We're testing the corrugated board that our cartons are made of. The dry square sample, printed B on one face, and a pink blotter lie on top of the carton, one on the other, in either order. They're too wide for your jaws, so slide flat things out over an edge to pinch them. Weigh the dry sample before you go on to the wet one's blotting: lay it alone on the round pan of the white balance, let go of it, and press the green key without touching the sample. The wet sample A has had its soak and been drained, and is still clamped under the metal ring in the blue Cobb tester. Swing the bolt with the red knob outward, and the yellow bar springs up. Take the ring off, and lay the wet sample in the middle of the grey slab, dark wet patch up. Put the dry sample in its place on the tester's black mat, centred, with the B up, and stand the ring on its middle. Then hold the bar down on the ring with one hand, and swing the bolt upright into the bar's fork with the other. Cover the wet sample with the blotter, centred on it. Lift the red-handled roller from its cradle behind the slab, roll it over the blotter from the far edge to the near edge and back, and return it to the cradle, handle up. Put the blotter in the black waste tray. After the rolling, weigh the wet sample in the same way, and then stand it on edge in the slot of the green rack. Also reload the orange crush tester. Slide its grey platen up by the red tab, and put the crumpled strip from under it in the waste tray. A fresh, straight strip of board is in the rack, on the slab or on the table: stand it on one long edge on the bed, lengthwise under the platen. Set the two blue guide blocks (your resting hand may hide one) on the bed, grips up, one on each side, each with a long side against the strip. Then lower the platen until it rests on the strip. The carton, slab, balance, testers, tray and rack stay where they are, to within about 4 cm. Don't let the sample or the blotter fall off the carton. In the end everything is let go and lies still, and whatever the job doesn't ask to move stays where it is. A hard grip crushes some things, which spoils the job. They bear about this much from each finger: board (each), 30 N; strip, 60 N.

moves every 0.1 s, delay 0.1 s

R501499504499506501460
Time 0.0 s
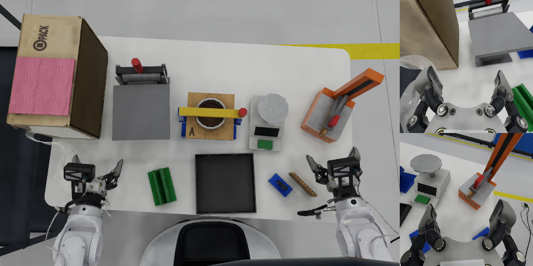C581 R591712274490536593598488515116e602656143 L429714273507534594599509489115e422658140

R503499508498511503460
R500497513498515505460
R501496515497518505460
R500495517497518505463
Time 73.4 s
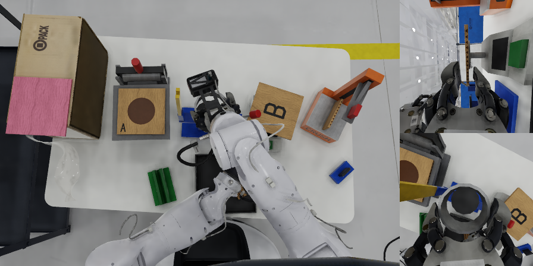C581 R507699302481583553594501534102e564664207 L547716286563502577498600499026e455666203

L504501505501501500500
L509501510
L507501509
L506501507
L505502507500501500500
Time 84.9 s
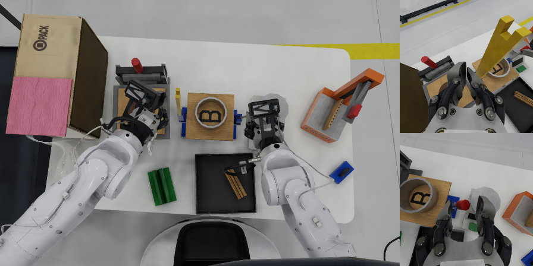C581 R540704299488558580599500515050e587670180 L479685307548541577585500447000e397643199

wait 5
L514502499
L528503498
L538504496
L537504497
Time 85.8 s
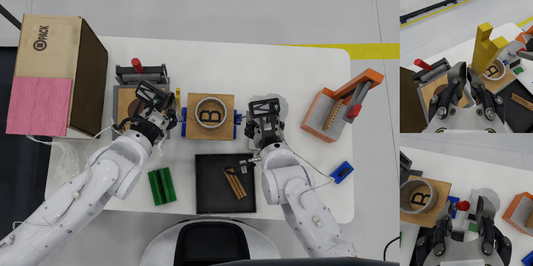C581 R540704300487558581599501515050e587670181 L486686306548541577585500447000e401645201

L523503498
L522508498
L526514499
L522511497
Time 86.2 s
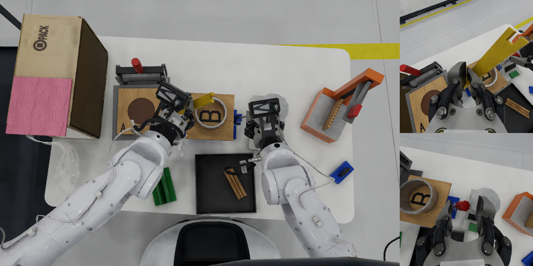C581 R540704300487558581599501515050e587670181 L497688306548541578585500447000e407649204

L518515498
L519521500e520514500
L521526497e522516498
L516525497
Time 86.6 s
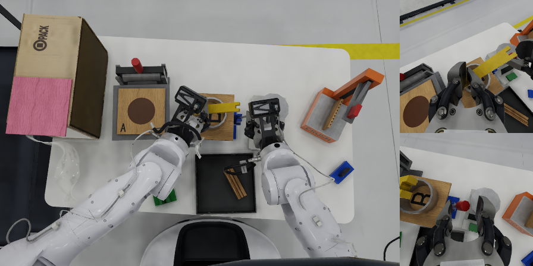C581 R540704300487558581599501515050e587670181 L505694306549541578585500447000e414654206

L509522499
L507519498
R493500500 L503512498
R486500501 L501506498
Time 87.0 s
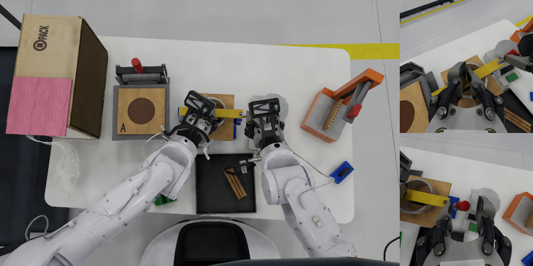C581 R539704300487558581599501515050e587670181 L509700306549540578585500447000e419657206

R481500501 L500505498
R482500501 L499505498
R481500500 L499505498
R480501499 L499505498
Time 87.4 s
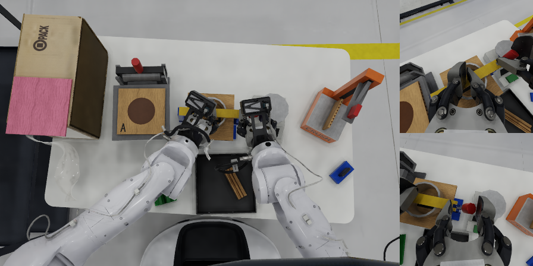C581 R534703301488557581599500514051e583670183 L510701306549540578585500447000e420657206

R480501499 L499504498
R481501500 L499504498
R487501500 L499505498
R494501499 L499505498
